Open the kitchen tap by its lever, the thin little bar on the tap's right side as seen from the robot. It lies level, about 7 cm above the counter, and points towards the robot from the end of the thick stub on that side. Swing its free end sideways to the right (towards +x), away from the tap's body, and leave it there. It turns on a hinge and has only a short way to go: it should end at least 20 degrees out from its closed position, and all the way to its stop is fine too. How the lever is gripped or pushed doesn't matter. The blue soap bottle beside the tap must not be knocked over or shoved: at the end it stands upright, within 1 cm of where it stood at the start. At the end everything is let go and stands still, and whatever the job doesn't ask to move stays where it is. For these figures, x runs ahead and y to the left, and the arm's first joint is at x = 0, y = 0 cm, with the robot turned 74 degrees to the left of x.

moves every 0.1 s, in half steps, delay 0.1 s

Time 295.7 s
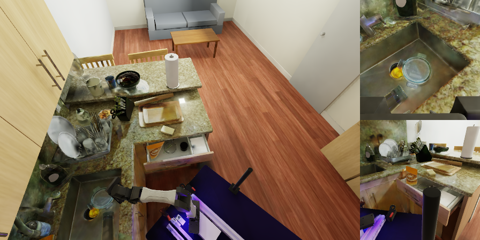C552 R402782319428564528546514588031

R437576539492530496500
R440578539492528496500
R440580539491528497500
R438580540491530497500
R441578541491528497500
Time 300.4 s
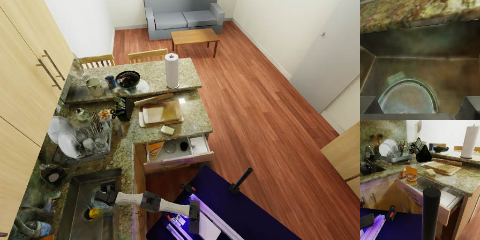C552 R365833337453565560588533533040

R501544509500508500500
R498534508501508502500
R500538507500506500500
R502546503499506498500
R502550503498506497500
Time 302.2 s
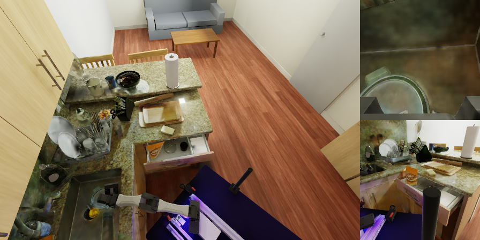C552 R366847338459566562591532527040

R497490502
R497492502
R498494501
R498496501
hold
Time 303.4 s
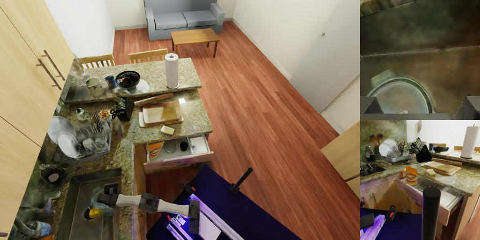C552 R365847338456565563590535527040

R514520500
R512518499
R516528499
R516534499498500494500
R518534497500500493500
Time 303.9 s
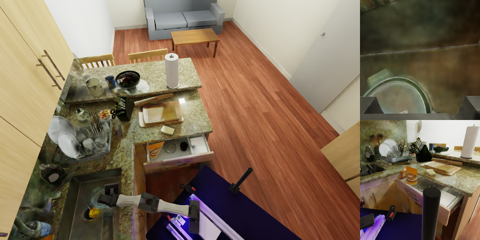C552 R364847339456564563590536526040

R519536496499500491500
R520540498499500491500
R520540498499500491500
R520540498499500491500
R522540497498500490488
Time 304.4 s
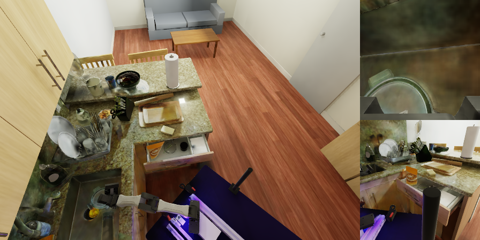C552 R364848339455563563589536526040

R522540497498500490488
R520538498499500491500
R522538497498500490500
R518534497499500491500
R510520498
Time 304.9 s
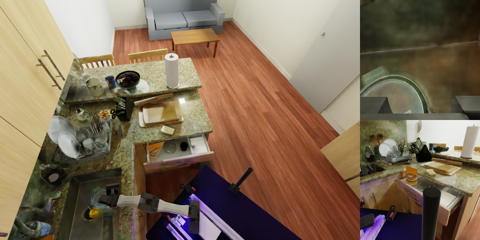C552 R365850339457564563590535526028

R509516499
R509516499
R509516499
R509514499
R508514497
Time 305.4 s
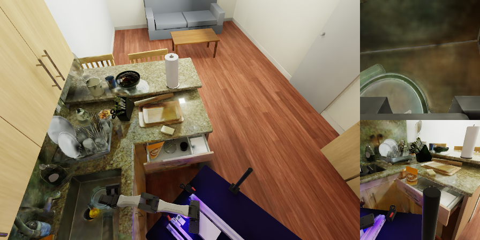C552 R366851339457564563590534526028

R508514497
R506512498
R506512498
R506512498
R506512498
R506512498
R505512497
R505512497
R505512497
R505512497
R505512497
R503502498
R502494499
R501486497
R496476498
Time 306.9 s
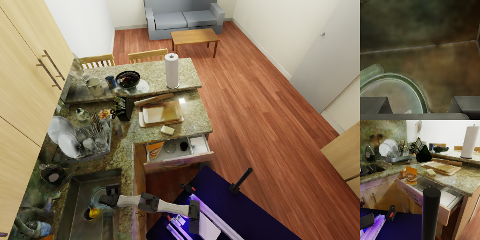C552 R366851339458565564591534526028

R494472499
R492466498
R494466499499498506512
R499466498499498506512
R502470499499498503509
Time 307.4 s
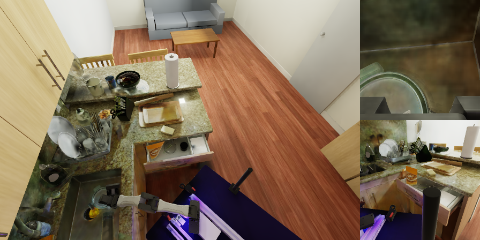C552 R368852339461566564592530525036

R486452500500498510500
R483450500500498510500
R483450500498498508500
R483450500498498508500
R481450501500498510500
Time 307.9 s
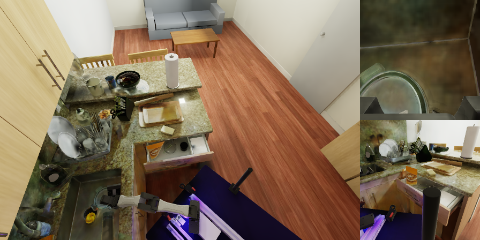C552 R370853338461567564592529525040

R481450501500498510500
R483452500500498510500
R483452500501498509500
R482454503501500509500
R485458506503500508500
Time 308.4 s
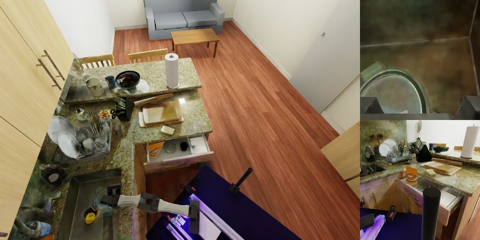C552 R370853338461568562592529526040

R485464506504500509500
R485472506503500508500
R491482504
R495494503
R498500504
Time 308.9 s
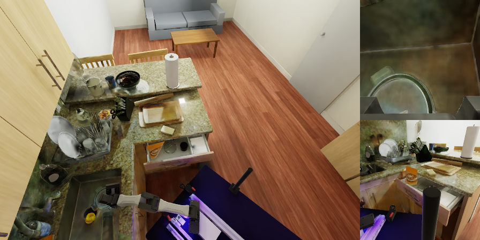C552 R368848338458566562591532526040

R498498504
R498500504
R498500504
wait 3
R500504500
R500504500
R502506499
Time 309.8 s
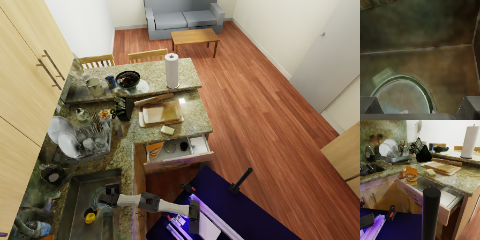C552 R367847338458566563591533526040

R504508499
R504510499
R504510499
R511508502504502492500
R518506505507502485500
R523506506511502480500
R522510507514502481500
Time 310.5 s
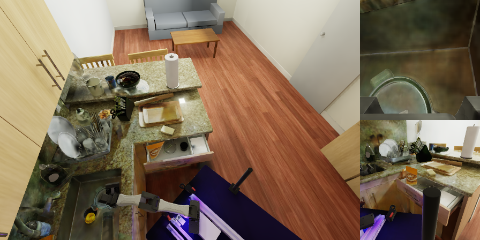C552 R369845339461566565592530526040

R518530502509500484500
R517550496505498487500
R513564491501498487500
R514572488501498487500
R515574487499498488500
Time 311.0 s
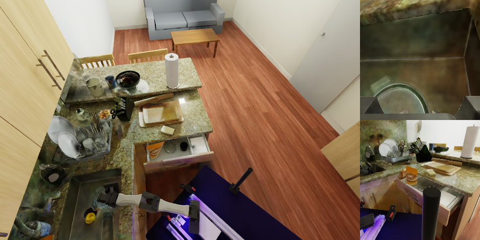C552 R369843342463563568593526526040

R513570486499498488500
R515568487499498488500
R515568487499498488500
R514566485498498490500
R514566485498498490500
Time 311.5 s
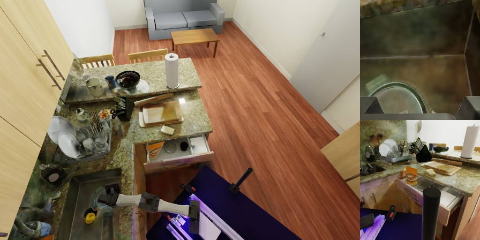C552 R369846342464563569593525526040

R514564485498498490500
R516564484498498490500
R516562484498498490500
R516560484498498490500
R519562485498498487500
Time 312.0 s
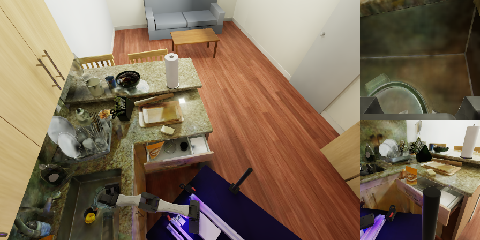C552 R369846342463563569593526526040

R517560486498498487500
R516554489498498490500
R512532492498498494500
R504506495
R501500494
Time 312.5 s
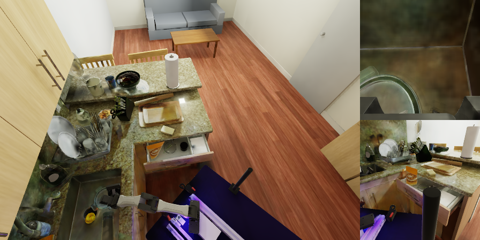C552 R371854342466565568594521526040

R501502494
R501500494
R502502496
R502502496
R501502494
R502500496
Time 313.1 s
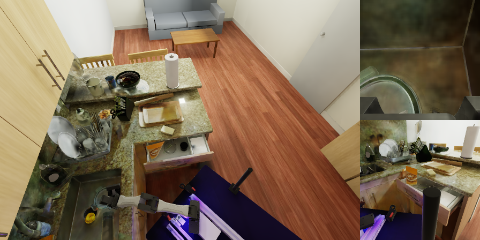C552 R371854341466564569594521527040

hold
R499500491497500499492
R495500486497500499492
R494498485497500499495
R488498486498502504492
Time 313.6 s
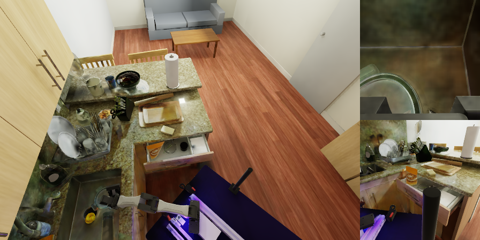C552 R372854341467565568594519528030

R489500488499504506492
R488500489502504506494
R490502492502502503505
R489502495
R489500495
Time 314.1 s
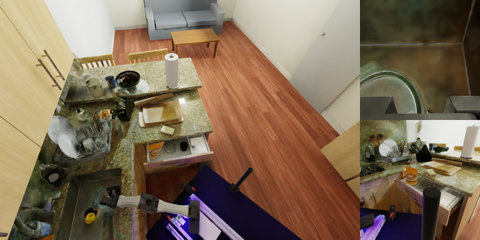C552 R372854340467566567594520527022

R489500495
R489500495
R492500498
R497500502
R499500506
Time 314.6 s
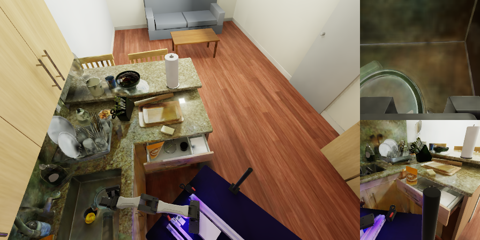C552 R371854338466566567594521527022

R502502506
R502500506
R502500506
R502500506
R502502503
R502500506
R501500504
R502502503
hold
R501502502
R501506502
R500504500500500500478
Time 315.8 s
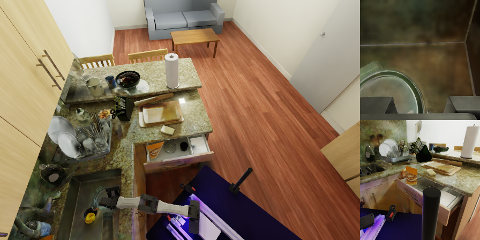C552 R371854339466565568594521527022

R500504500500500500478
R502506499500500500486
R502506499500500500486
R503506501499500498486
R504506499
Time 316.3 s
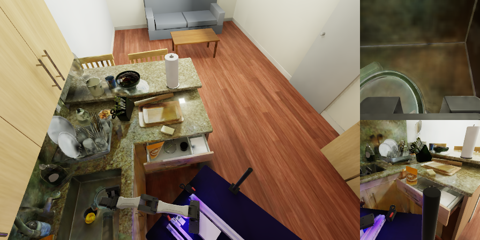C552 R370854339466565568594522526014

R503506498
R503506498
R502506499
R503506498
R502506499
R502504499
R502504499
R501504497
R501504497
R502504499
R502504499
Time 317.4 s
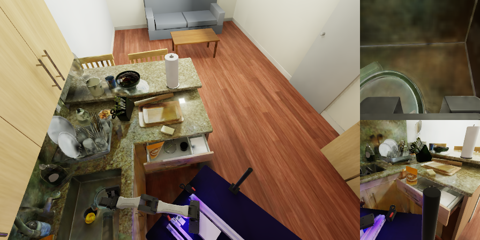C552 R370854339466565568594521526014

R502504499
R501498497
R502490499
R502476499
R502462499
R502440499
R499414498
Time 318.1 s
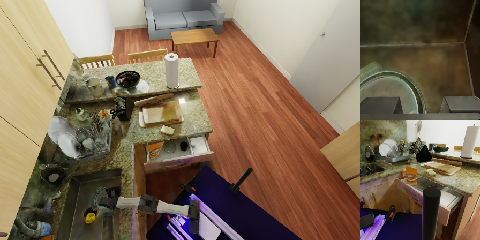C552 R371854339467565568594520526014

R494416499500498507490
R484418501501498512490
R480420502502498513490
R480420502502498513490
R480420502502498513490
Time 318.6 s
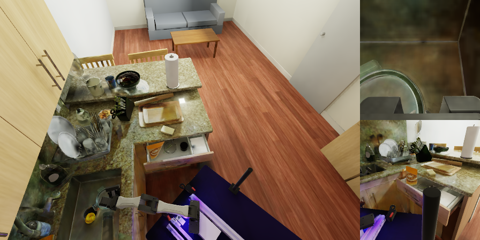C552 R374854338470568568595516526014

R480420502502498513490
R480420502502500513490
R479422505505500514490
R478426508505502514490
R483440507504502512490
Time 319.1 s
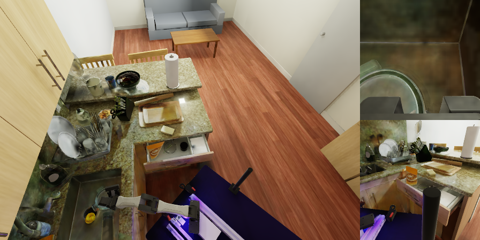C552 R373850338469568566595517527014

R489466505503502508490
R495492503
R499506503
R499508503
R499508503
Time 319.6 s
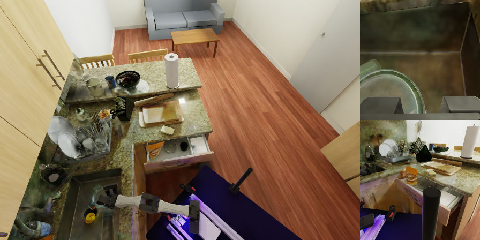C552 R371843338466566567594521527014

R498508501
R498508501
R497508499
R498508501
R500510500
R502516499
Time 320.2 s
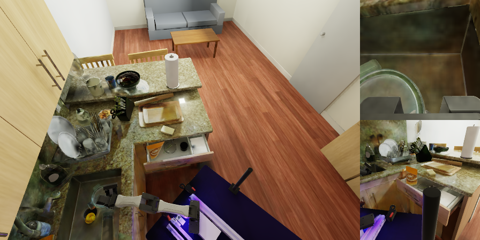C552 R371842338466565568594522527014

R503516498
R503478498500496500490
R507444495498490501490
R508408494497486502490
R507372493496482505490
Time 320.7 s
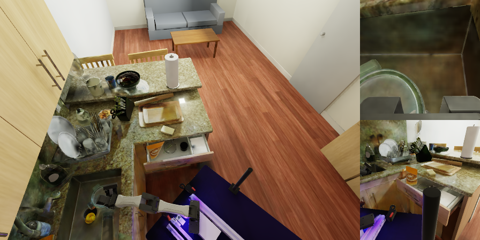C552 R371842338465565567594521528014

R504338495497480509490
R510332498498480511490
R531352503496468505490
R551380506499458498490
R566410508500448493490
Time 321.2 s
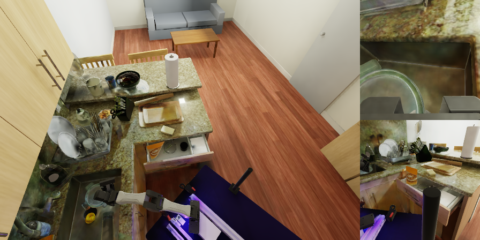C552 R372817337452563561587527540014

R574426505500442490490
R577452495501438487490
R574468488502436489490
R572484482503436491490
R573492479503436491490
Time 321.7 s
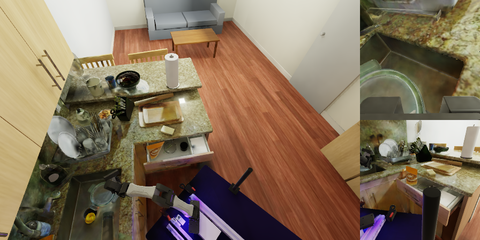C552 R384806340438564545572524565014

R576494479502436492490
R576490479503434493490
R574490480503434498490
R568492479504438499490
R553494478503450501490
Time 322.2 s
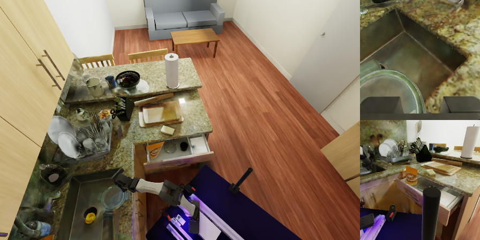C552 R398808339430568522547520586014

R543500478503460501490
R538504478501468502490
R539506483501472502490
R538504488499478503490
R535498491499482503490
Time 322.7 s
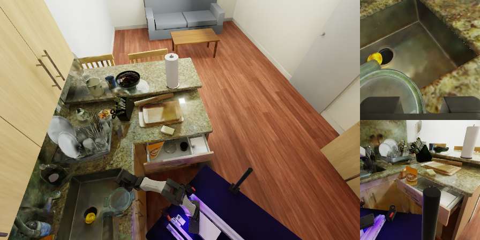C552 R404812338428569509529518594014

R532496490499484503490
R529494490501484504490
R531494488501484504490
R532494490499486503490
R528490491499490503490
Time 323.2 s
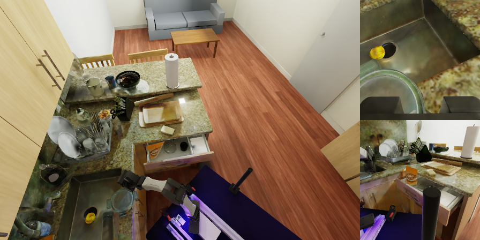C552 R407815338427569504522518596014

R520488491499492503490
R518484490499494503490
R518484490499494503490
R519484492
R519484492
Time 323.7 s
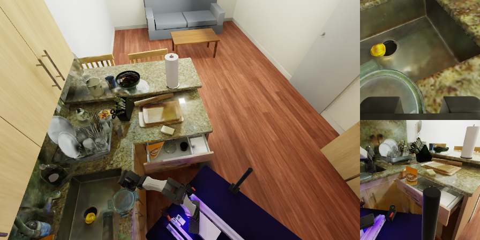C552 R408815338427569502519517597014

R515486494
R509492496
R507502495
R505508497
R504506499
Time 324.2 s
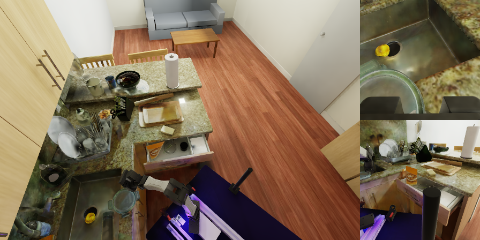C552 R410813337426567500517518597014

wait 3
R500510500
R500518500
R500522500
R498518501
R497520502
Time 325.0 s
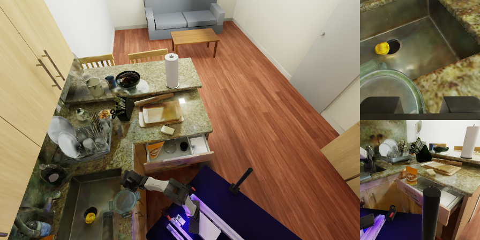C552 R411814337426568500517518597014

R497524502
R498528501
R498530501
R498532501
R498530501498502497523
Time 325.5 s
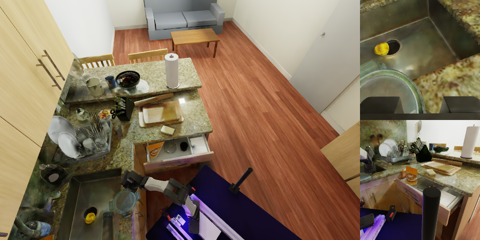C552 R410815337425567501517518597014

R500530500498502497523
R500528500498502497521
R500528500
R500528500497502495500
R500526500
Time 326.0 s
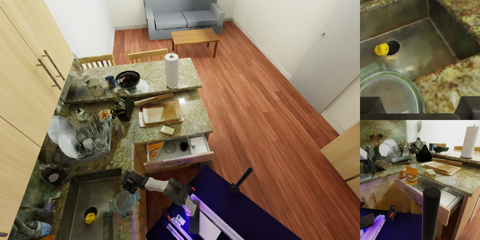C552 R410815337425566501517518597036

R500526500
R500526500497502495500
R502520499
R502514499
R502514499
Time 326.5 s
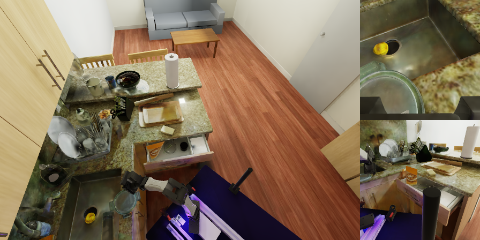C552 R410817337425566501517518597036

R502514499
R500514500
R502514499
R502514499
R502514499
R502514499
R502514499
R502514499
R502514499
R502514499
R502498499
R502482499
R509454499496500498510
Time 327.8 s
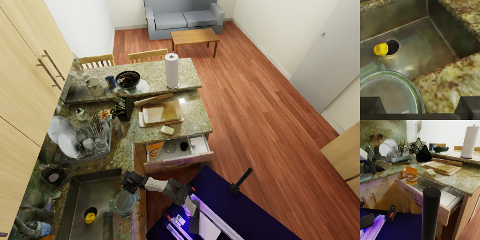C552 R410817337425566501518519597036

R517428500490502500510
R528428498479508505506
R537430501468514510500
R538430495461516515500
R543432485458514517500
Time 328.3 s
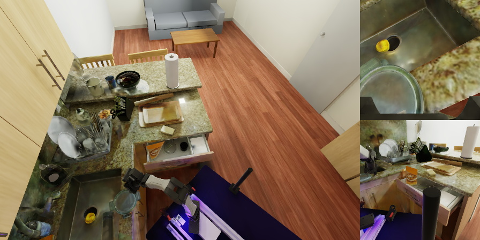C552 R416815337429570495524531592046

R543434475455512516500
R544436472454512517500
R542434476454512517500
R542434476455512519500
R540432477456512518500
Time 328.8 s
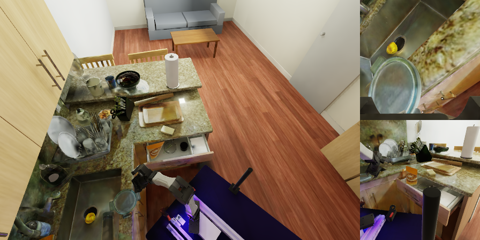C552 R426813335426565483534558574046

R539432475456512518500
R538434478456512518500
R538436478456512518500
R528452478456512518500
R515466475456512518500
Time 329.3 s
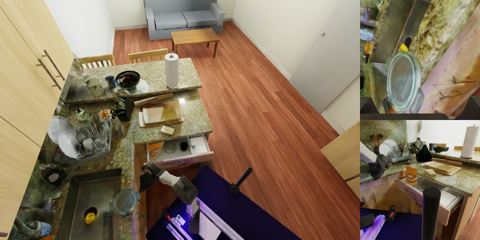C552 R434810333421555474538579549046

R506480474457510515500
R503488473458510510500
R502498479462508505500
R503496483471506500500
R502494489477504502500
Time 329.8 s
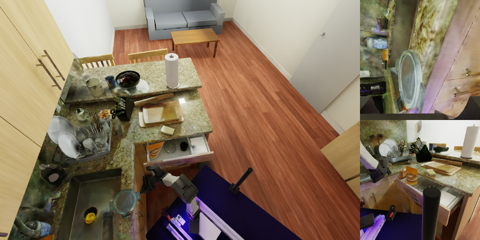C552 R435811330415542469535590526046

R498490494482504505500
R498494494482504505500
R502500492480504502500
R502500492480504502500
R501494494483504504500
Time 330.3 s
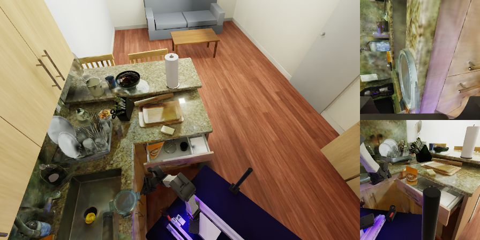C552 R435814329413537467535593513046

R499488496490502502500
R501484497494502502500
R500482500
R500482500
R498482501
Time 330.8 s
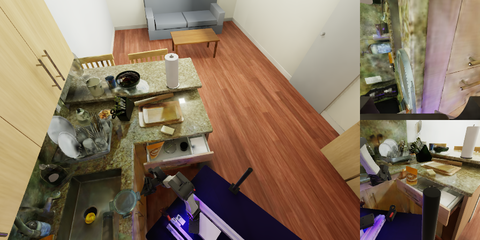C552 R435815329413536467536593506046

R498482501
R498484501
R498484504
R498484504
R499486503
R498490501
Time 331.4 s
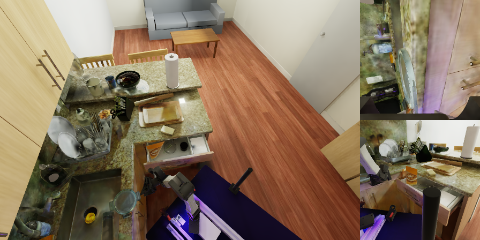C552 R435814329413535467535593506046

R498496501
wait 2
R481502496500494500500
R468504493500490500500
R458506492500488500500
R460512491499488498500
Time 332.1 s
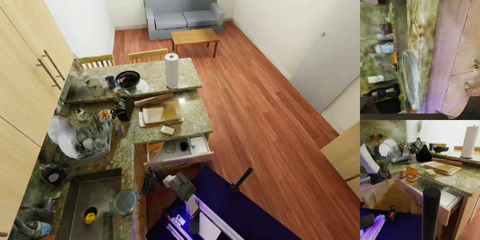C552 R433812329412534466533594508046

R466522487498492497500
R471524486498494497500
R472524488498496497500
R470522492
R469522494
